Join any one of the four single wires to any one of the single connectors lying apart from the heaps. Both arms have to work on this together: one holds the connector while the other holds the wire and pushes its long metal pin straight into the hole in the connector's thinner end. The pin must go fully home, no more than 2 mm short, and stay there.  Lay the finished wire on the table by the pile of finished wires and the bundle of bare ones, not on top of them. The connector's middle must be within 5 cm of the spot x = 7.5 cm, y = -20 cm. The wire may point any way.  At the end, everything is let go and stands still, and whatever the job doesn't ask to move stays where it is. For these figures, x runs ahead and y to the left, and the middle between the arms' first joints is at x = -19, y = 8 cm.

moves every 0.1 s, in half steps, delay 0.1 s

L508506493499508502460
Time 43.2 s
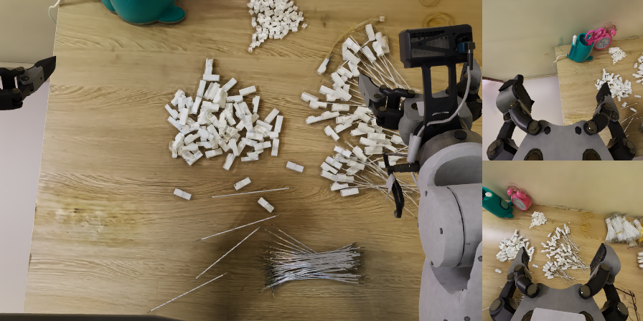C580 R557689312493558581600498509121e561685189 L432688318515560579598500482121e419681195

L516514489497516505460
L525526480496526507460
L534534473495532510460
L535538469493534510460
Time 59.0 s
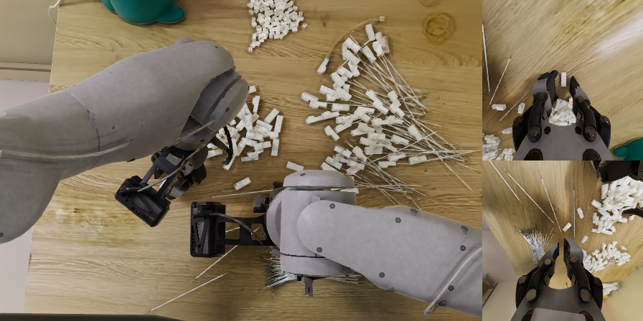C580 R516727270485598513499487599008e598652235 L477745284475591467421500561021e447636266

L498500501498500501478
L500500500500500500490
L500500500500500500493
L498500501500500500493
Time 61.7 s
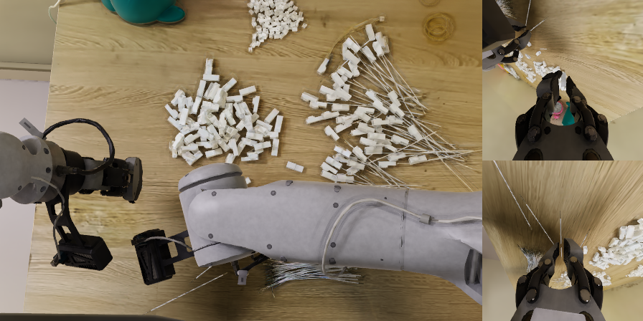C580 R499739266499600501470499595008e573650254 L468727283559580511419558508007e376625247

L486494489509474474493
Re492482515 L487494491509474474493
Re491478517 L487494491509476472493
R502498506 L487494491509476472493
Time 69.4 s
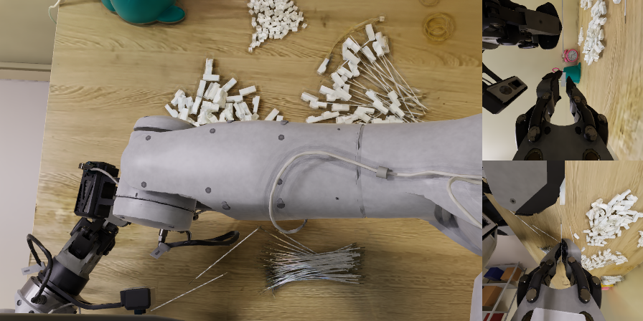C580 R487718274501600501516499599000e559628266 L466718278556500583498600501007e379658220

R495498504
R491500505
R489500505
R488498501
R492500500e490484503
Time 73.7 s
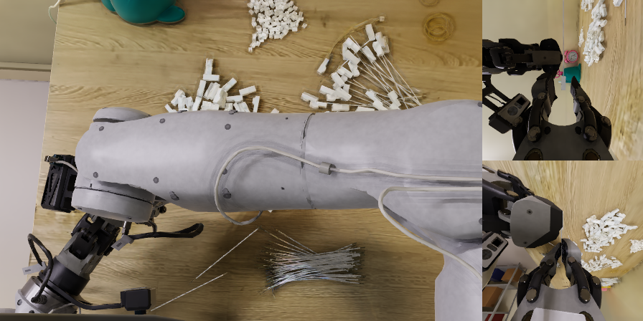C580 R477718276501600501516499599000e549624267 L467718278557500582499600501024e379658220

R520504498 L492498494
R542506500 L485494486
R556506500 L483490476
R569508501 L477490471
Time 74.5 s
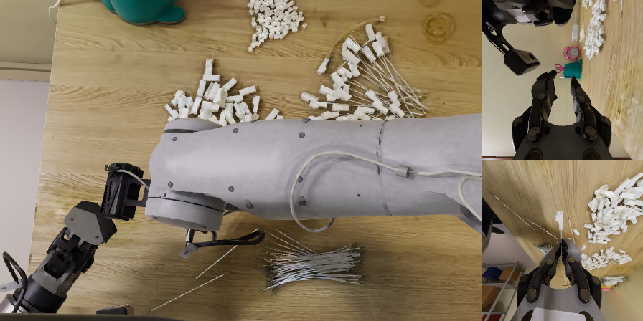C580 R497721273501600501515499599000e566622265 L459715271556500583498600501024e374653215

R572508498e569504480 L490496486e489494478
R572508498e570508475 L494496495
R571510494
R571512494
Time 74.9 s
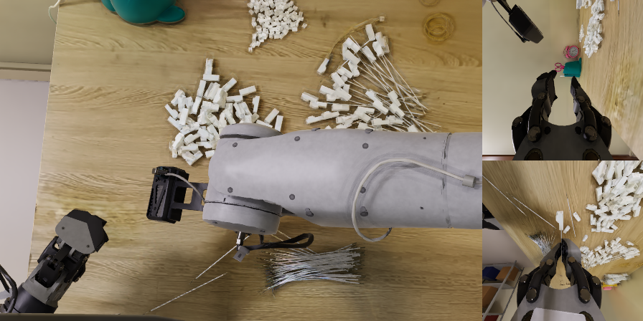C580 R511723273501600501515499599000e578622261 L457714269556500583498600501024e372652213

R572510496
R570508498
R570508498
R570508498e561502459
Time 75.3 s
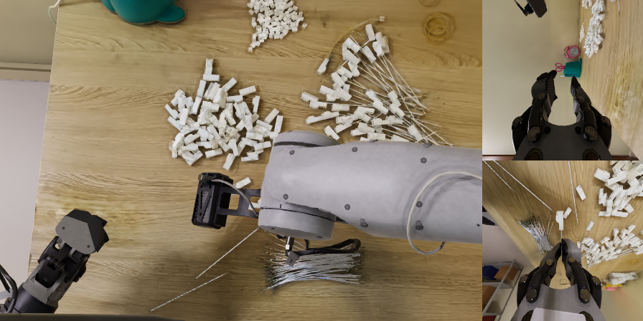C580 R525726271501600501515499599000e589621256 L458714269556500583499600501024e372652213

R572508498e560504455
R571510494 Le498500486
R571510494 Le497500484
R569508494
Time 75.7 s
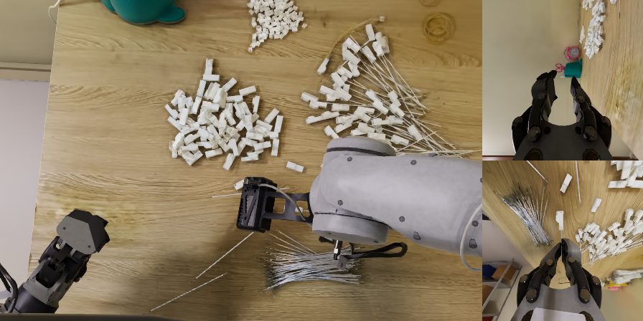C580 R539728270501600501515499599000e599621248 L458714269557500582499600501024e372653212

R569506492
R568506484
R568506482e547502438
R567508478e545504435
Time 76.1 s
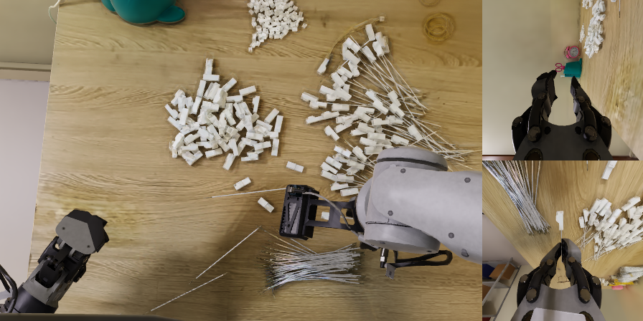C580 R552729268501600501514499599000e608620238 L458714269557500582499600501024e372653211

R568510476
R565512475
R564512477
R555520482 Le498500486
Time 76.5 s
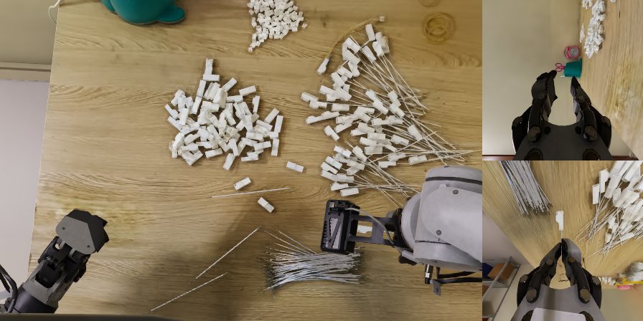C580 R565732263501600501515499599000e614620228 L458714269557500582499600501024e372653211

R546526486 Le498500486
R535524490
R522524491
R513524494
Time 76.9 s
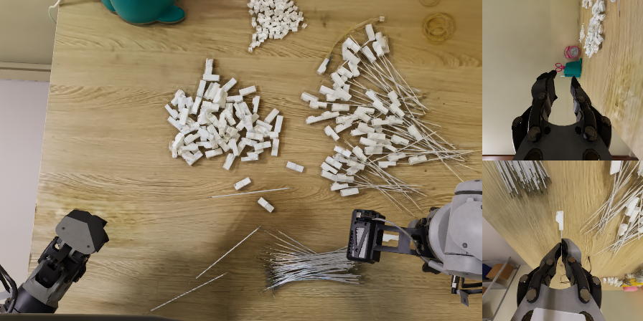C580 R572737261501600501516499599000e616621223 L458714269556500583499600501024e372653209

R511524495
R507520496
R506516498
R504510499e501510496
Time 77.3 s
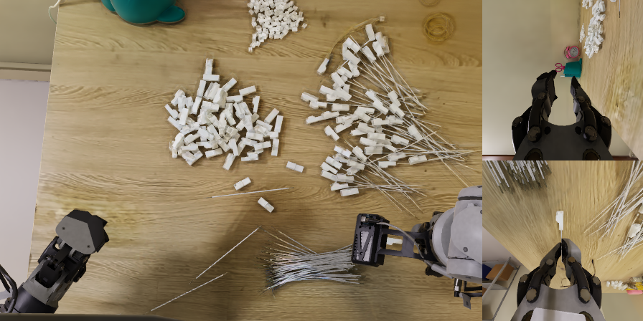C580 R574741260501600501516499599000e616622224 L458714269557500582499600501024e372653209

R502512501e501510496
R502514499 Le498500486
R502514499 Le498500486
R499508502
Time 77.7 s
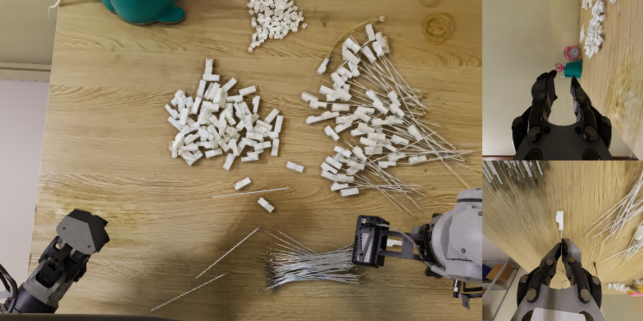C580 R574743259501600501516499599000e616624224 L458714269557500582499600501024e372653208

R499504502
hold
hold
hold
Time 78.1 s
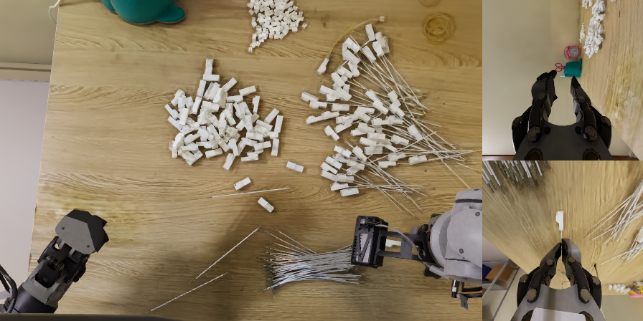C580 R574744259501600501516499599000e615624224 L458714269557500582499600501024e372653208

hold
hold
hold
R501500502501500502522
R501500502501500502522
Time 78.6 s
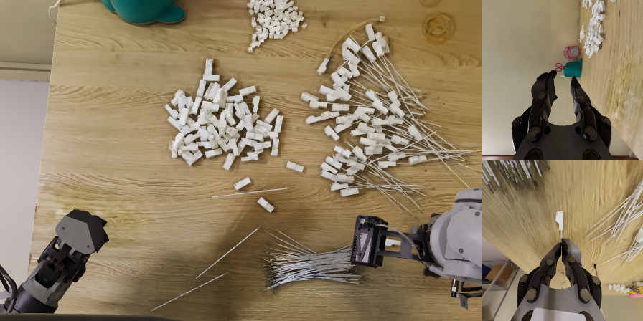C580 R574744260500600501516499599006e615624224 L458714269557500582499600501024e372653208

R502500499500502500516
hold
hold
hold
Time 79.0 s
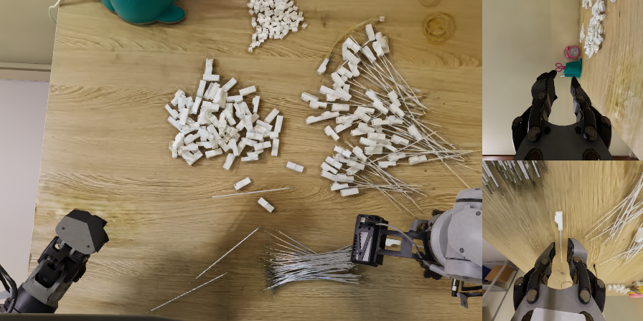C580 R574744260500600501516499599022e616624223 L458714269557500582499600501025e372653207

hold
R500492500
R500484500
R499450502
R499420504
R498410509
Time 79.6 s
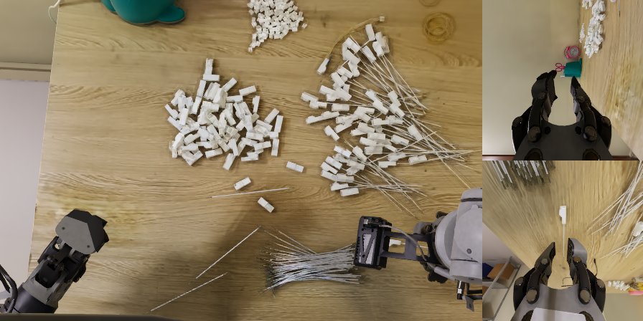C580 R574735259501600500516500599022e618622219 L458714269557500582499600501025e372653207

R499412511
R498436509
R498458509
R499480504
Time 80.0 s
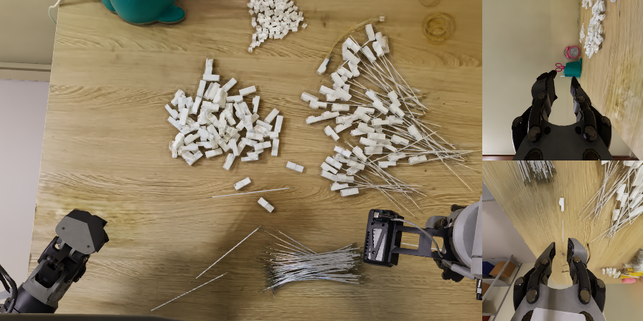C580 R574722259500600500516499599022e620619211 L458714269557500582499600501025e372653207

R499492504
hold
hold
hold
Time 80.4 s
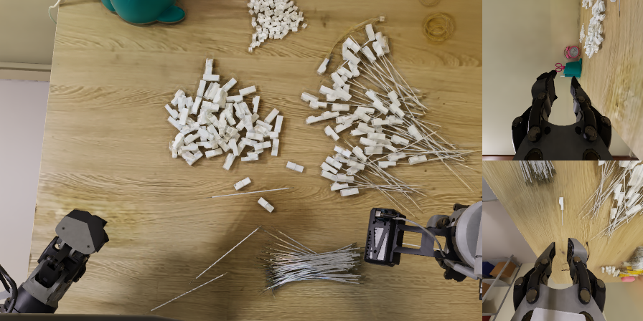C580 R574722260500600501517499599022e620618210 L458714269557500582499600501025e372653207

hold
hold
hold
hold
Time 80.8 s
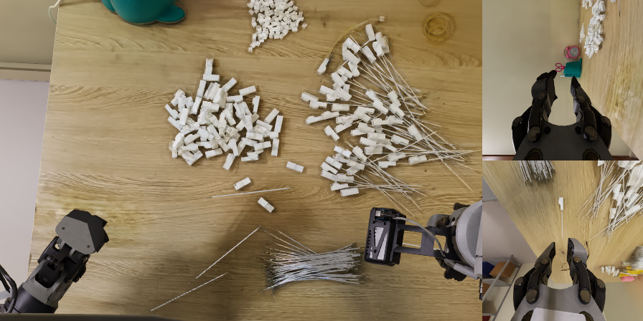C580 R574721260500600501517499599022e620618210 L458714269557500582499600501025e372653207

hold
hold
hold
hold
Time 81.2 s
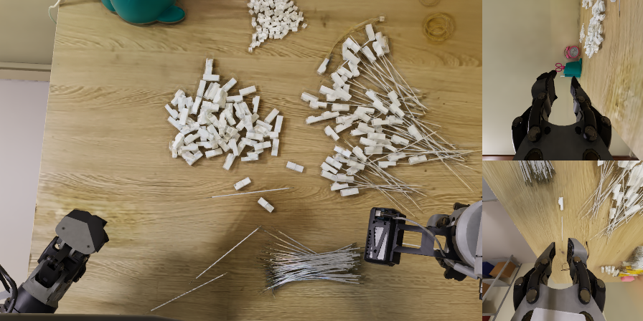C580 R574721260500600501517499599022e620618210 L458714269557500582499600501025e372653207

hold
hold
hold
hold
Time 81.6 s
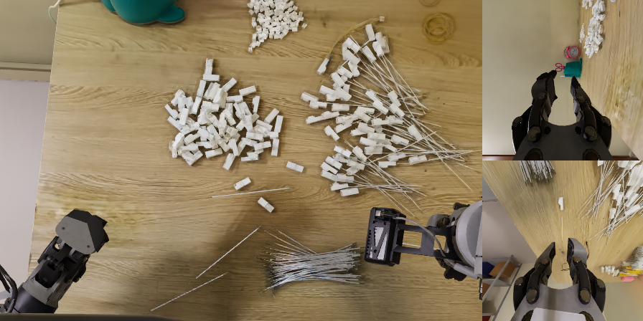C580 R574721260500600501517499599022e620618210 L458714269557500582499600501025e372653207

done
